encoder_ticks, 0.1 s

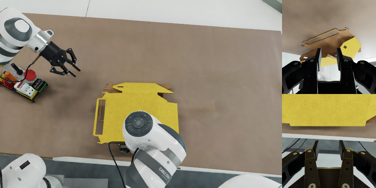R joints 20 -20 45 -140 17 124 52, 166 5 116, 0 -1 -100, 6 -100 1, 43. L joints 47 16 -45 -115 -30 101 -42, 497 320 117, -28 -67 -69, 87 -48 11, 31. Camera 8 1 965, 43 2 -90, 7 -100 2
2278,1818,2564,452,2241,3459,2636,43,2584,2229,1531,735,1707,3203,1575,31

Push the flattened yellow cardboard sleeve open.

2278,1818,2564,452,2241,3459,2636,44,2609,2133,1515,586,1531,3299,1570,31
